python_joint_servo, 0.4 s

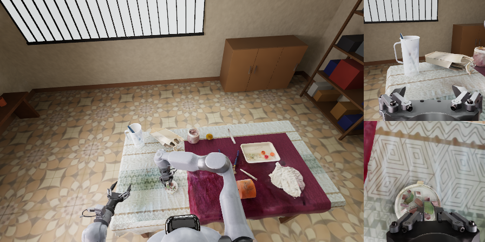R joints -146 -90 95 69 11 35 -73, 441 83 19, -18 -1 -98, -16 99 2, 19. L joints 101 -63 -72 -135 -40 35 21, 413 334 198, 92 -24 -30, -25 -97 2, 90. Camera -44 1 1193, 68 -4 -73, -9 -100 -2
right.servo_j([-2.544, -1.574, 1.666, 1.204, 0.190, 0.611, -1.273])
right.gripper.move(0.019)
left.servo_j([1.757, -1.094, -1.265, -2.360, -0.701, 0.612, 0.366])
left.gripper.move(0.090)

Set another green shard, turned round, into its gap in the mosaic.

right.servo_j([-2.528, -1.569, 1.673, 1.213, 0.208, 0.611, -1.287])
right.gripper.move(0.033)
